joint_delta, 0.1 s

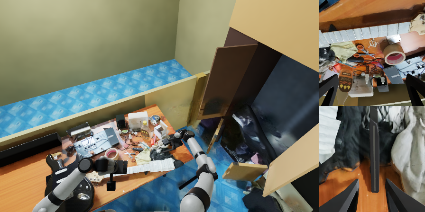R joints -46 24 -39 -59 -24 -12 -82, 540 -159 62, -13 25 -96, 92 40 -2, 35. L joints 50 99 99 -141 17 -50 -88, 308 187 259, 31 0 -95, 0 100 1, 89. Camera -72 -32 1179, 68 -3 -73, -3 -100 1

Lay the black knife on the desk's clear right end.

R499505495491501504508499
